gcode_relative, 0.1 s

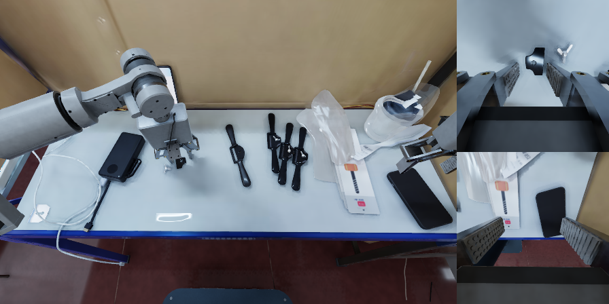R 445 -419 120, -3 -1 -100, 0 -100 1, 81. L 536 123 14, 10 2 -99, -25 97 0, 44. Camera 232 -21 545, 51 2 -86, 1 -100 -2

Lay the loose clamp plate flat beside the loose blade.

T2 G91 G1 X0.0 Y0.0 Z0.0 A0.0 B0.0 C0.0 S40.3
